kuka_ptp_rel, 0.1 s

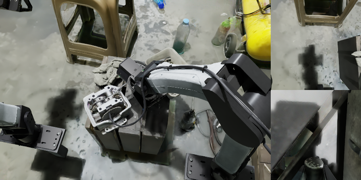R joints 58 104 59 -39 20 13, 219 -68 21, 34 -10 -94, 64 -70 31, 19. L joints 12 78 98 -84 7 11, 280 352 309, 45 -2 -89, -1 -100 2, 98. Camera -113 -74 720, 44 9 -89, 19 -98 -1

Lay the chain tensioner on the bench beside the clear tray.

R: PTP_REL {A1 -0.02, A2 0.05, A3 0.05, A4 -0.07, A5 0.08, A6 0.09}
R: GRIP(0.0)
L: GRIP(98.2)
